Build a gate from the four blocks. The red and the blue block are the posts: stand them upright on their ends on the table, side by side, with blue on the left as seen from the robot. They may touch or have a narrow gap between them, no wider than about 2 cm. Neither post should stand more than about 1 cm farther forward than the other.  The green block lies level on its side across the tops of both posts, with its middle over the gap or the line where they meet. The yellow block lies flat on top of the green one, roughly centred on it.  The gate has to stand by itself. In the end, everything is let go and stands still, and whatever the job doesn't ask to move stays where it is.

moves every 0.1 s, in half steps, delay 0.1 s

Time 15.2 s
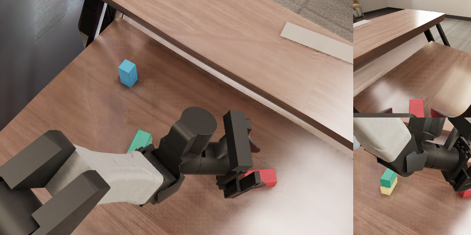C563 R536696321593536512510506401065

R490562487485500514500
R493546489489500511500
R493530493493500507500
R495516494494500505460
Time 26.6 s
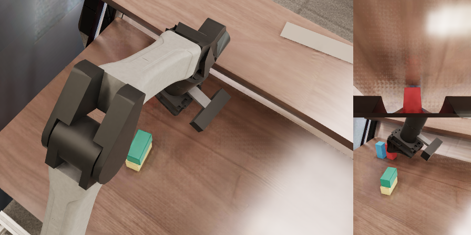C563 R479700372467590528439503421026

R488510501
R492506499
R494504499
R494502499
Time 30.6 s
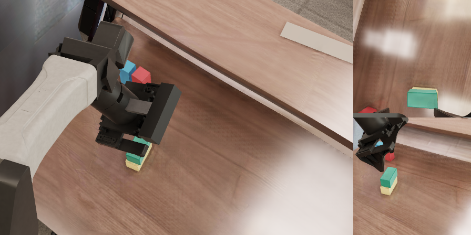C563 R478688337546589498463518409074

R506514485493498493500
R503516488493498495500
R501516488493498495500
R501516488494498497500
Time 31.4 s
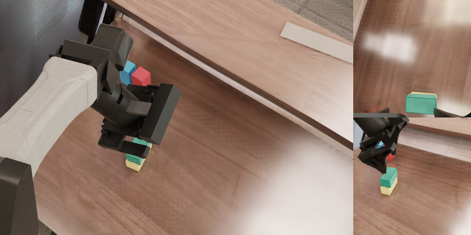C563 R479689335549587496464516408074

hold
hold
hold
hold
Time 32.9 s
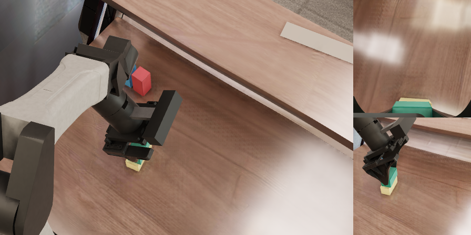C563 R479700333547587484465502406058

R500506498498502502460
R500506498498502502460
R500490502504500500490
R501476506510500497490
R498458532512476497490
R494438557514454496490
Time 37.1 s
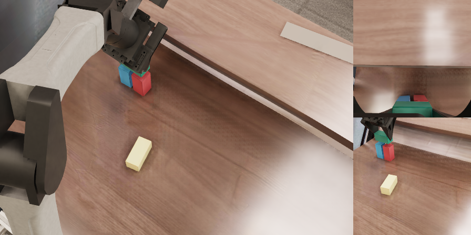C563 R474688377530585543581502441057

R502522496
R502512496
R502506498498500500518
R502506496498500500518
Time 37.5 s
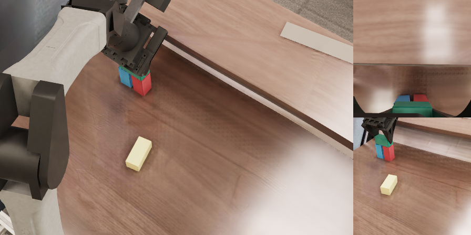C563 R474691376529587541581501441057

R502506498498500500517
R502506498
R502506498
R502504498
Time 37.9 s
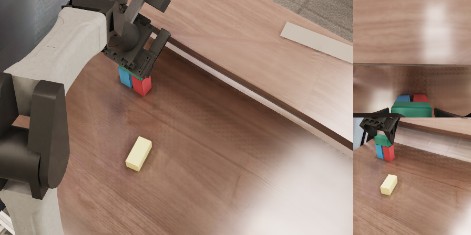C563 R474692376529587541581501441075

R502502498
R502488498504500498500
R502474498508500497500
R504454479512498499500
R506434461514494498500
R510448414508486499500
R520472377500480502500
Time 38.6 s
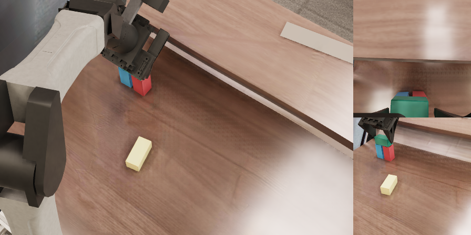C563 R474688373528586543582502443075

R524508354488476503491
R520526355484472504491
R509530372486470504500
R505526385488472503500
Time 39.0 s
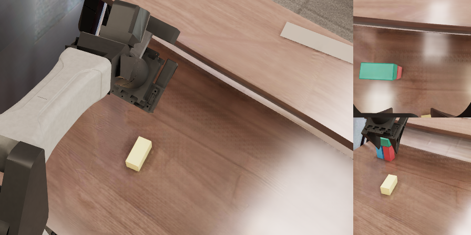C563 R478689351522589540587501450064

R500526415488478503500
R497530440487482506500
R494530462489488505500
R493530473491494505500
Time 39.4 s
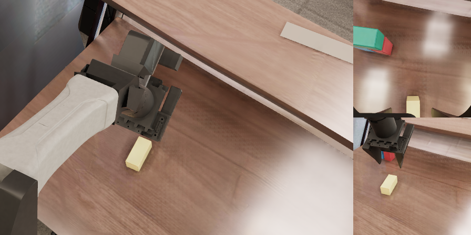C563 R479693340516592536591500459066

R494526479493498505500
R494524481492500503500
R496518482494500503500
R496516482
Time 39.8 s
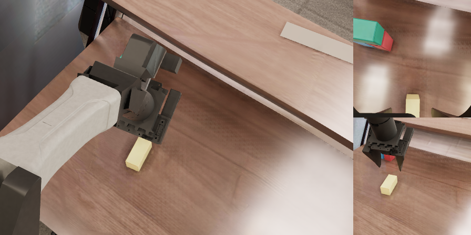C563 R479694339514593535592500461066

R496516482
R496516482
R498510486
R499504494
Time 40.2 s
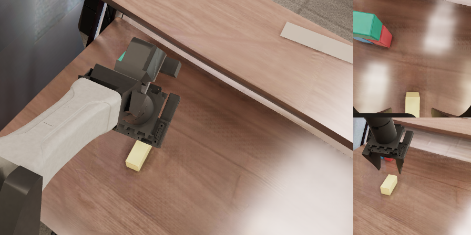C563 R478696337513594532592500461066

hold
hold
hold
hold
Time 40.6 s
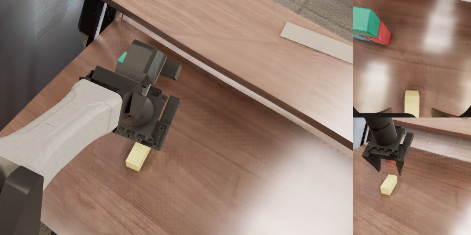C563 R478697336513594532592501461066

hold
R500516498494500503500
R497536494487500506500
R495554489481500510500
R492562485477500511500
R495546489483500508500
R497532492489500505500
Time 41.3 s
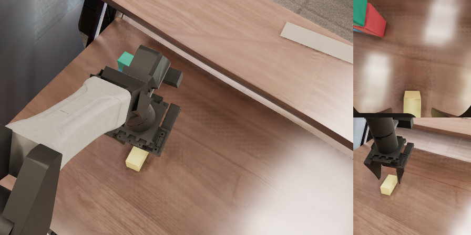C563 R477704334508597523592501461066

R500516496494500503460
R500510498496500500460
R500508498498500500460
R500508498498500500471
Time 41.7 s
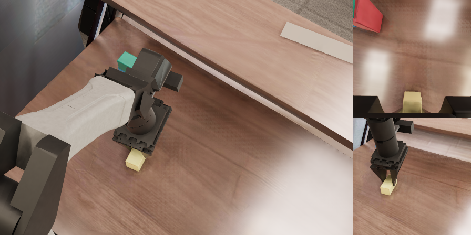C563 R477706334507598520592502461028

R502508498498500500475
R502508498496500500476
R502508498496500500476
R504492504502500498490
R505476507507498495490
R499446530509476493490
R496416553513454490490
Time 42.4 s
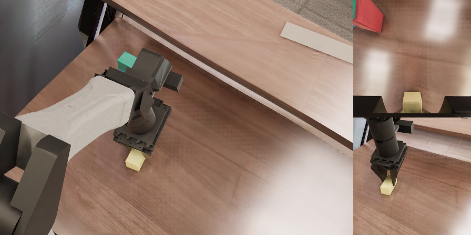C563 R477706334507598520592502462026

R492386586515424490490
R487370614517402490490
R482376621513388490490
R479394617509384491490
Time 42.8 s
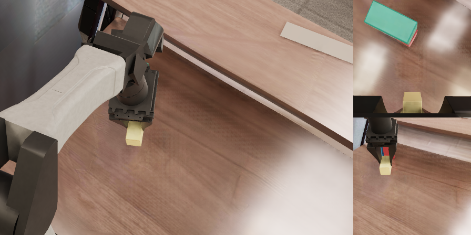C563 R475691344501597524600500496026

R483418619507384491490
R488430626509386489490
R494450620511398489490
R496464607511410491490
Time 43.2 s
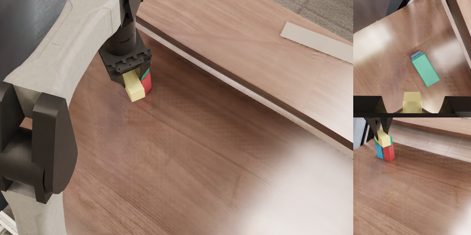C563 R473680361490597520587498550026

R497478583509430493490
R496488567507446495490
R493498543504464498490
R491504529502476500490
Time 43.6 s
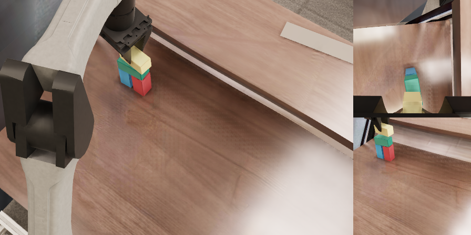C563 R474679373486598517565496576026

R490500517502486500490
R489492511502492500490
R489486511504494500490
R489484509
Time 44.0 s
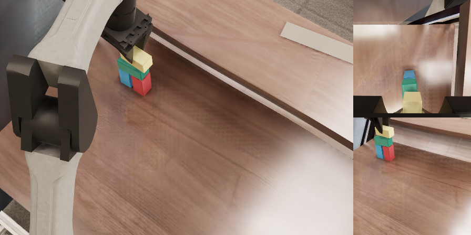C563 R474682375485598515560497580026

R489484509
R491484509
R491486509
R494492505
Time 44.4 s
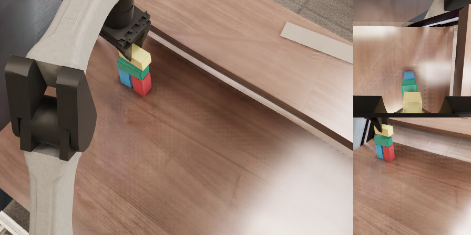C563 R473680375485598516559495580026

hold
hold
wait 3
R498514500496500502490
R496528502492500503490
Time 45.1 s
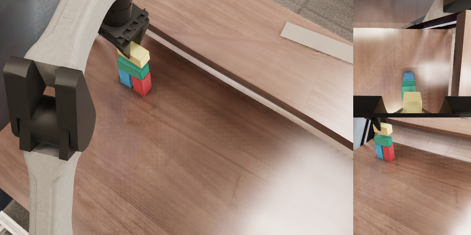C563 R473680376485597517559495581026

R496534502490500503490
R498532502492500501490
R498514502
R500508502
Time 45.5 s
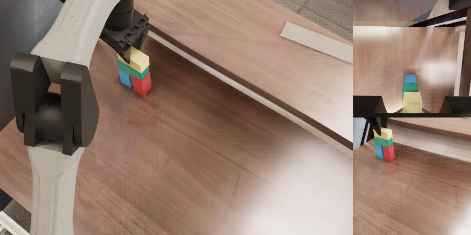C563 R472684376484598512559500581026

R500508502498500500540
R500508502498500500540
R500508500498500500537
R500504500500500500515
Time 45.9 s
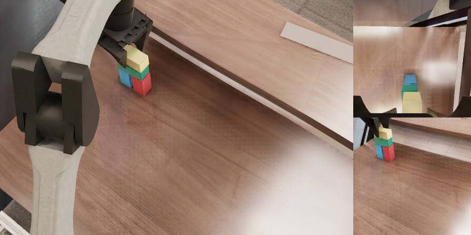C563 R472685376483598512559500581059

hold
hold
hold
hold
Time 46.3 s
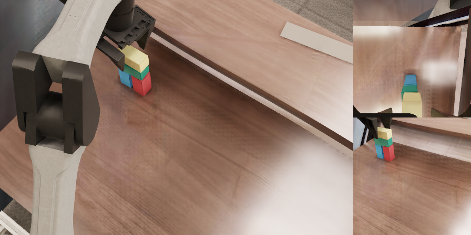C563 R472685376483598512559500581064

hold
R500488498504500500510
R500476498506500499510
R500448496512500497506
R500418496520500496500
R497384492529500493500
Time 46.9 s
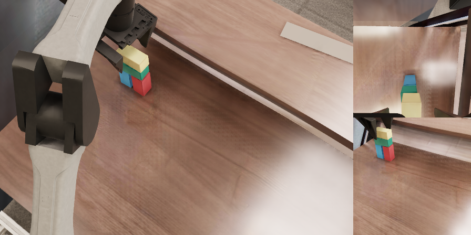C563 R472685376484598512559500581075

R497362488535500492500
R496378486531500492500
R498412486522500496500
R499454490512500497500
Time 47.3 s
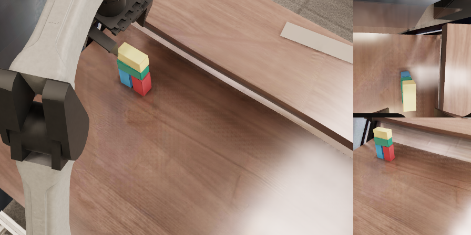C563 R472668376487595527558485580075

R499476494
R499480494
R499480494
R499480494
R499480492
R499480494
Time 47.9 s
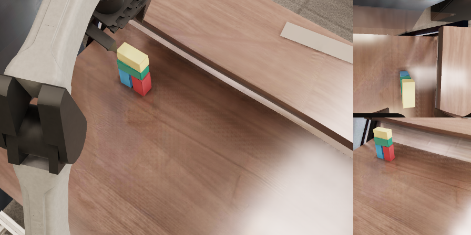C563 R472666375488595529558483580075

R500484496
R502492498
hold
hold
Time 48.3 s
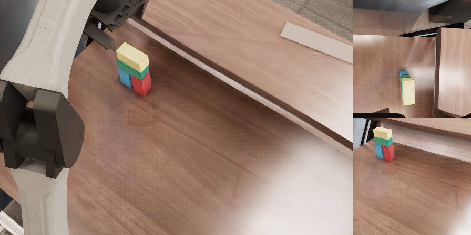C563 R472663375488594531558481579075

hold
hold
hold
hold
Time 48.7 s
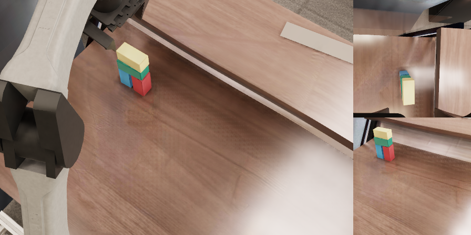C563 R472663375488594531558481579075

hold
hold
hold
hold
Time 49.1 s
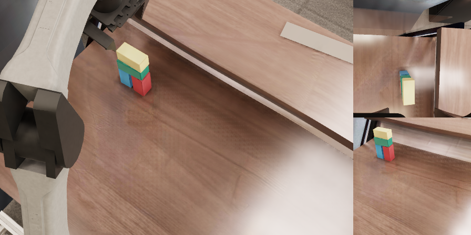C563 R472663375488594531558481579075

hold
hold
hold
hold
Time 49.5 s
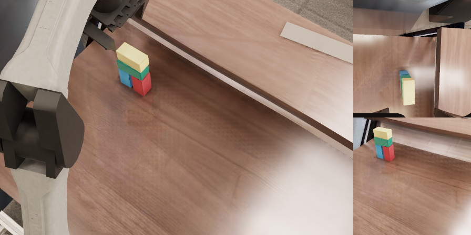C563 R472663375488594531558482579075

done
